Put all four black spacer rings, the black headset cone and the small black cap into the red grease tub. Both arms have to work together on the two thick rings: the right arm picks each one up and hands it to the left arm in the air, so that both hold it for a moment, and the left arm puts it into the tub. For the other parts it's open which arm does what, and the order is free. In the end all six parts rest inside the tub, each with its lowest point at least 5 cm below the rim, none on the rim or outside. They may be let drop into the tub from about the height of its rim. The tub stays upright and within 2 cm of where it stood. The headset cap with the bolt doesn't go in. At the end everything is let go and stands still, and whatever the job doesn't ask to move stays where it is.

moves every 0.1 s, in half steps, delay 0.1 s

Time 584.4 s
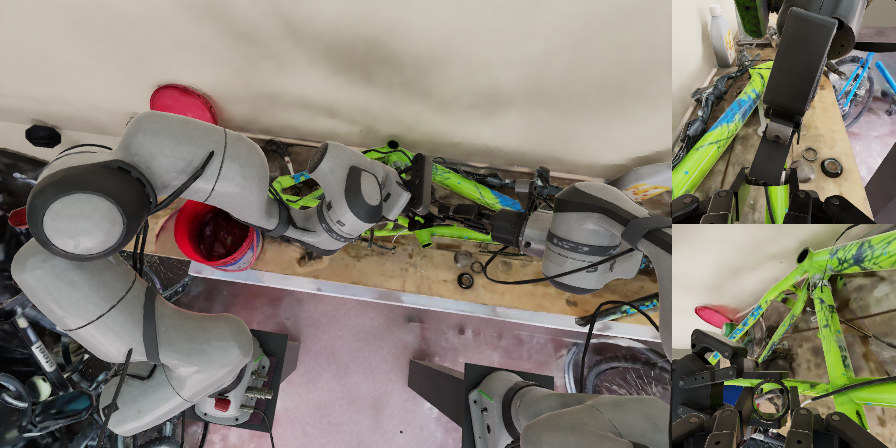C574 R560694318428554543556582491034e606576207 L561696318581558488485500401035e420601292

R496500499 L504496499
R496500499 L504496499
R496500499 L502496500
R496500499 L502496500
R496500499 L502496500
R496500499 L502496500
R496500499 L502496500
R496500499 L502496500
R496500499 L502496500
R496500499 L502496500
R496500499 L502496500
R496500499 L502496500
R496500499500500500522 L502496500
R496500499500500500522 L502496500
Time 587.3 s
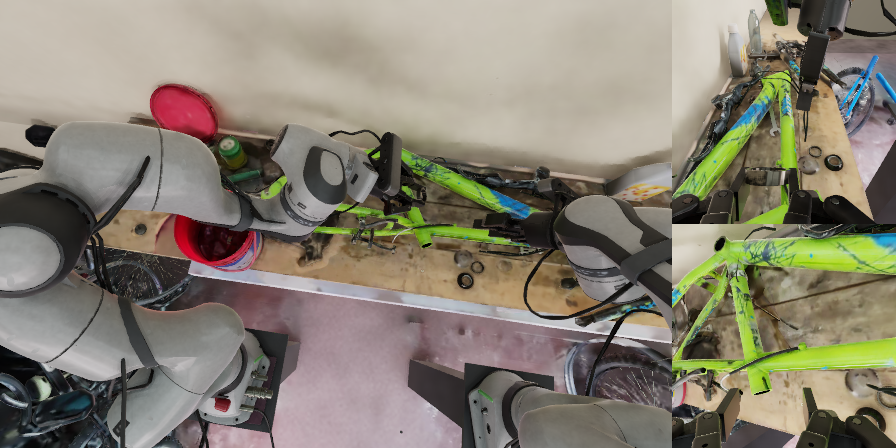C574 R585701308452584525582553479056e604577197 L543685325584554489487500401035e404595279

R573620442466504432500 L308498512498506511490e407482374
R562628450469504437500 L305500503498506511490
R552634459471504445500 L306496496496504509490
R539636474478504458500 L312494485496502511490
R525636486483504471500 L314494478497502515490
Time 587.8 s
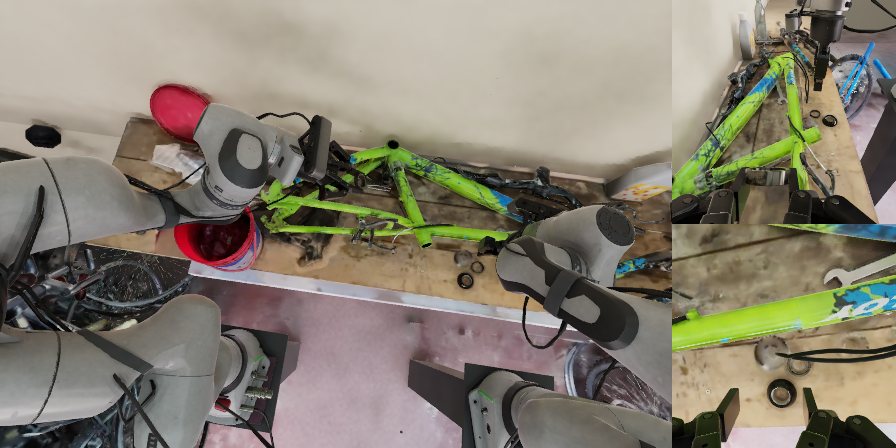C574 R596722296491599506596511473056e598577206 L508683332582557490487502401035e389592256

R514616499490504486500 L316498467497500523490
R503598505495504497500 L316504461497496530490
R497566513 L316512451497494538490
R496542517 L316518445496492542490
R497522521 L319528436496490544490
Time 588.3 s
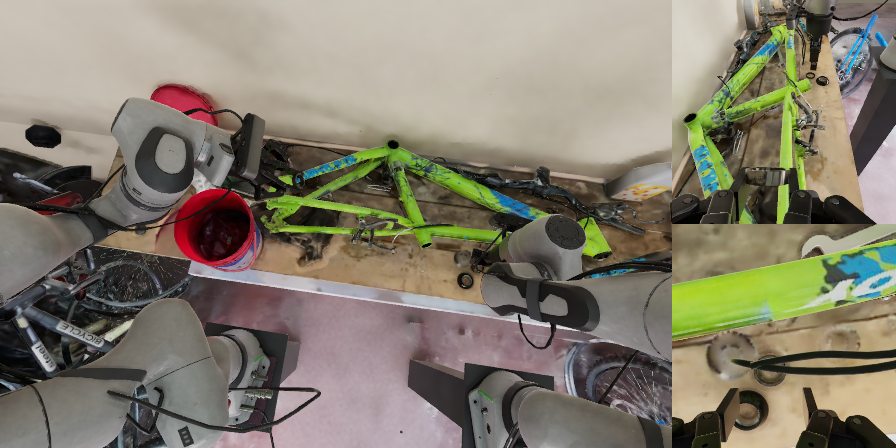C574 R599739292501600499596499472056e601579226 L473681331574567494490502400035e384592231

R499512521 L321534429496490544490
R498508519 L329546421496488544490
R500506516 L339554417496488542490
R500506516 L360568418495490540490
R501508514 L379578422495490538490
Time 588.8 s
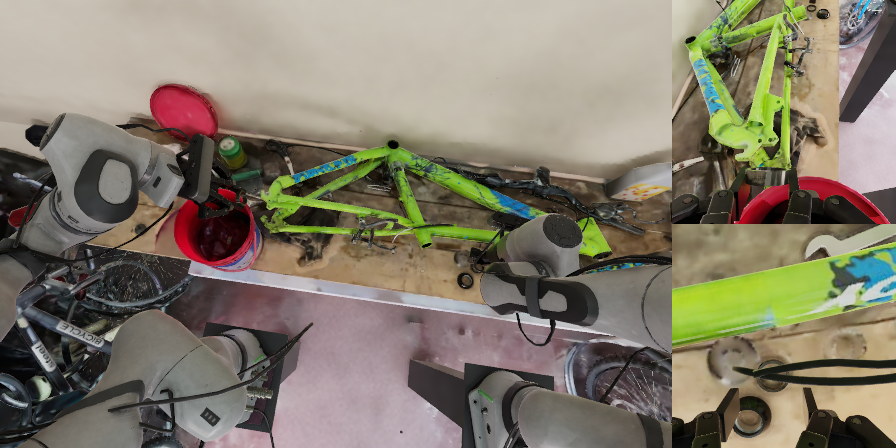C574 R599740293500600500596500471056e603579229 L441686322556583501498502400035e389593209

R500506508 L410582433493492532490
R499506504 L436582445494494526490
L463566464494496520490e516496490
L478554474495498515490
L483540481495498512490
